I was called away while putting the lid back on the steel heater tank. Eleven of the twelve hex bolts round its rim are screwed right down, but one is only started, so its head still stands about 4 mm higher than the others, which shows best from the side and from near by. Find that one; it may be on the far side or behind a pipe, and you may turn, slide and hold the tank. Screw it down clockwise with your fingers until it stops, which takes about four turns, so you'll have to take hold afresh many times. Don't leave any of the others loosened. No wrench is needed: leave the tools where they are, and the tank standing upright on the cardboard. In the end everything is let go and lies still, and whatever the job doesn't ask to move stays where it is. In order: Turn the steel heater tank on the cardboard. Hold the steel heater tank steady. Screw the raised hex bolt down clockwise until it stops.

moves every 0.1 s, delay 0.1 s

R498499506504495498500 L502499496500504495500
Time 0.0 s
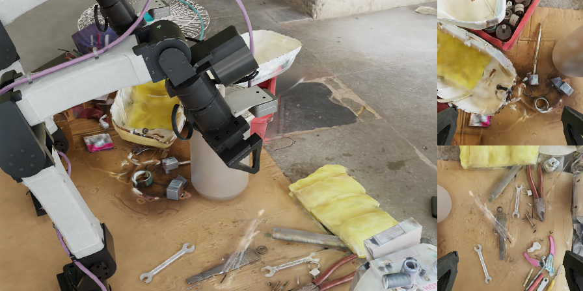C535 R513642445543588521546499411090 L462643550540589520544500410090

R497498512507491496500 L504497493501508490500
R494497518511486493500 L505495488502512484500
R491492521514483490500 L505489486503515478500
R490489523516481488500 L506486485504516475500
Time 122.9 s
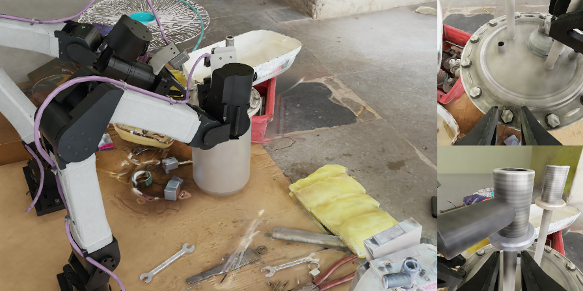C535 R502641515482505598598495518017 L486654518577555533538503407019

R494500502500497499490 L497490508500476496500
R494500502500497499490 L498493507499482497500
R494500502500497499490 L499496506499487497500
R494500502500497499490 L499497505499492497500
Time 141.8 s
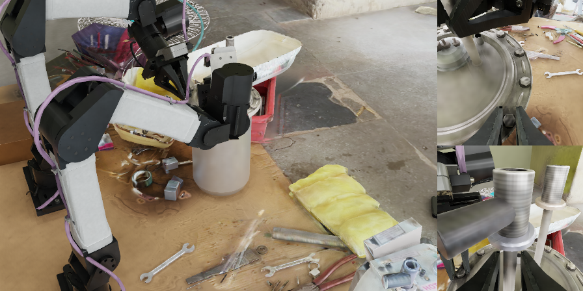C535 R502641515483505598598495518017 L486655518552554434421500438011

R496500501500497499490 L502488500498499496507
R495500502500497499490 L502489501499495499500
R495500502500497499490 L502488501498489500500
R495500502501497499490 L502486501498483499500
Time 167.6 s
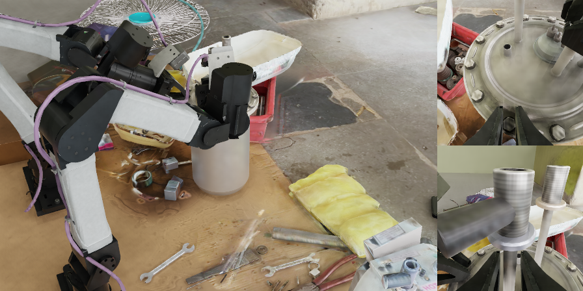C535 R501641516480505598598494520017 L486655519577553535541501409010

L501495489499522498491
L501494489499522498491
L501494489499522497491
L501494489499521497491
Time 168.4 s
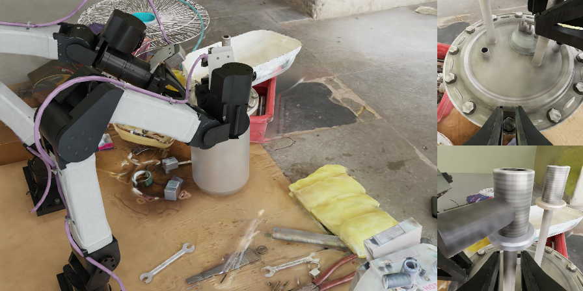C535 R500641516480505598598493521017 L486655519584553509510501400010

L500500500500500500491
L500500500500500500491
hold
hold
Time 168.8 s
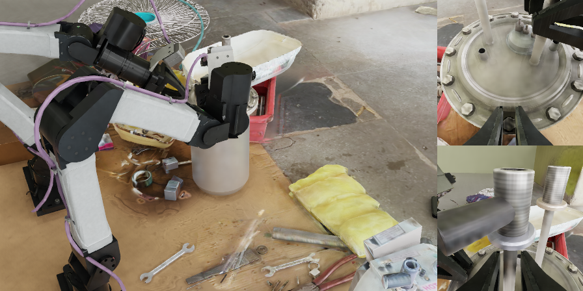C535 R500641516480505598598493521017 L486655519584553505506500400010

hold
L500500497500504500491
L500500495500507500491
L500500495500510500491
L500499495500513500491
L500500500500500500491
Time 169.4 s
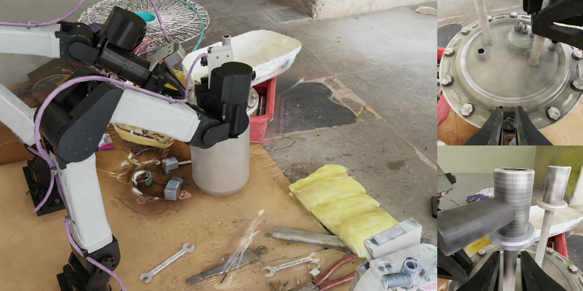C535 R500641516480505598598494520017 L486655519585553503504499400010

L500500500500500500491
hold
hold
hold
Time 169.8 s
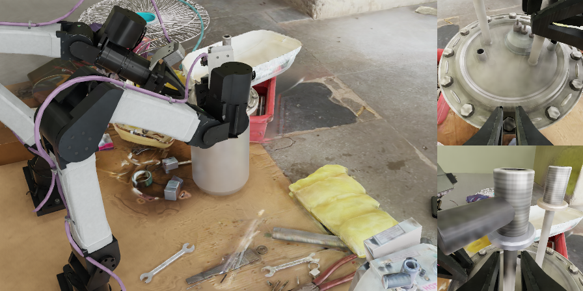C535 R500641516480505598598494520017 L486655519585553501503499400010

L500500500500500500514
L500500500500500500507
L500500501500500500505
R502501500
R502501500
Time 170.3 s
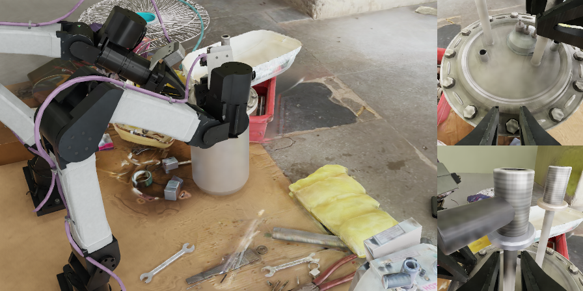C535 R500641516479505598597493521017 L486655520585553503503499400017

R503501500
R503501500
R502502501495501505490 L500496498
R502503501490500508490 L500493498
R502504501491500508490 L495490498500501500506
R501504500493501508490 L490487497500502500506
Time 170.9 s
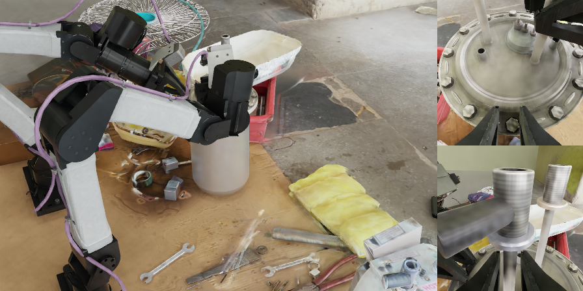C535 R500641516478507597597493522017 L486655520584554502503499400017

R500503499495501508514 L482481496500503497513
R500503499495501508507 L475476496500504493510
R500503496496501509523 L469470496500506486527
R498498494497500511515 L465472495500508482523
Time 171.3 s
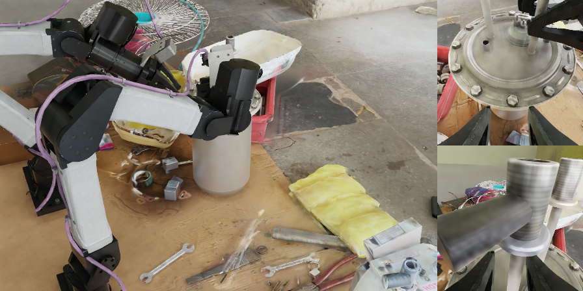C535 R501643516480512597597493521029 L481651520586551501502498400037

R501493485498503510512 L462479494500509481534
R502492477499505509500 L463481492500511480523
R502487466499508509507 L469482495502508482525
R500482458500510508506 L474482497503506484513
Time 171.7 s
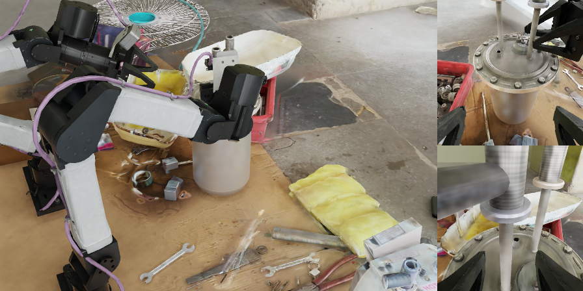C535 R504645512484514598599496517044 L468644522595532501502498400079

R497481468501507507500 L485487494502506490507
R494482467500507507512 L493491492502507494500
R492486465499506508512 L499494490502507496500
R491488464499506509506 L500496492502506497500
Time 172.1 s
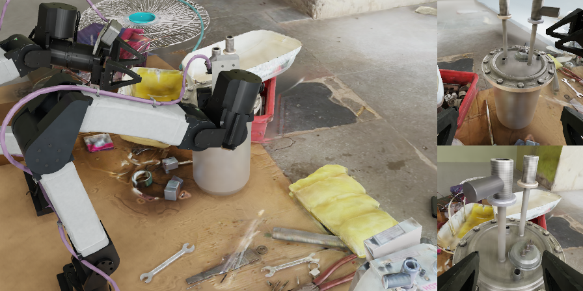C535 R506641501495514599600494506056 L463641523597522500500499400089

R487487461499505509519 L500497495502503498500
R482489465498503509519 L500496496503502498500
R480492467498501510511 L500496498502501498500
R479493472499500510500 L499497499
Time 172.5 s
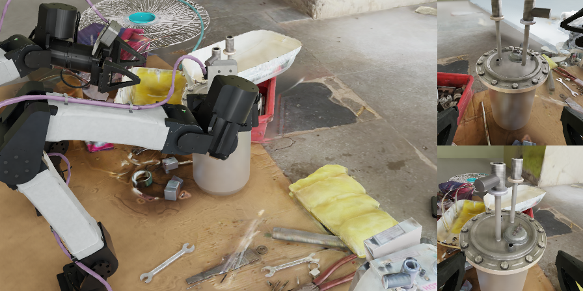C535 R506639489505516599600492496077 L463641522598521497497499400089

R482492482500498510500 L500498500
R484489486501499509512
R486486488502499508512
R487482487503500507507
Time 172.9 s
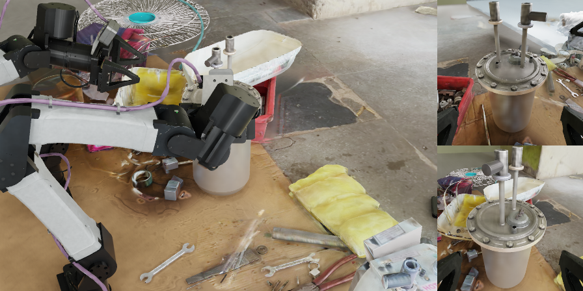C535 R504641483507520598600495494086 L463640521598520497496500400089

R487480489503500506500
R487480491504499506500
R487481492504499506500
R488481491504499507500
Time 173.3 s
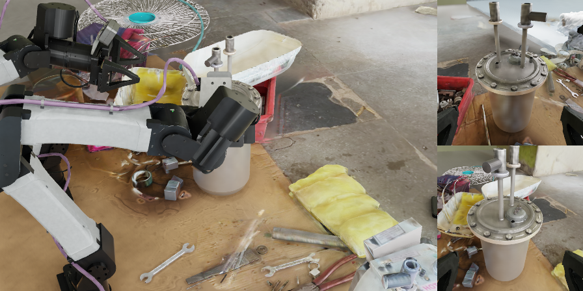C535 R504640479510521597599495491089 L463640521598520497496500400089

R488481492504499506500
R488481495504499506500
R488482498504498506500
R488482500504498506500
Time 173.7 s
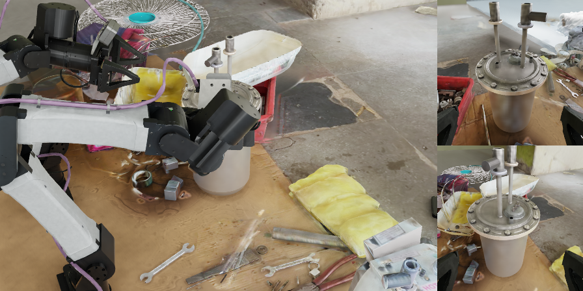C535 R504640477511522597599495489089 L463640521598520497496500400089

R490482500505498506500
R490483500505498506500
R490483500505498506500
R492484500504499506500
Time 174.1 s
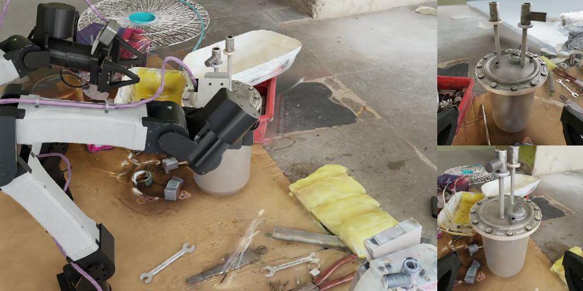C535 R503639476510522597599495490089 L463640521598520497496500400089

R494489500503499506500
R497495500502500506500
R499501500501500506500
R500502500500501504500
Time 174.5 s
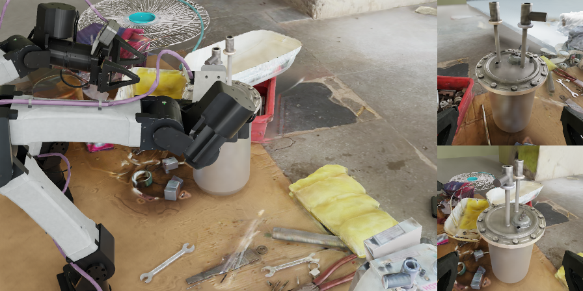C535 R501635476508519598600498492089 L463640521598520497496500400089

R501502500
R501503500
R501502500
R501502500
